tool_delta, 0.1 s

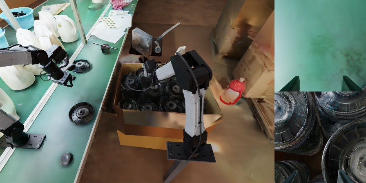R 52 673 656, -24 79 56, 95 9 29, 38. L -394 573 550, 10 97 23, 94 -1 -35, 39. Camera 672, 0 76 65, 100 0 0

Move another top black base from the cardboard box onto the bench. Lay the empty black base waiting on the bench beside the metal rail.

R500500500500500500499 L472512484502499497499
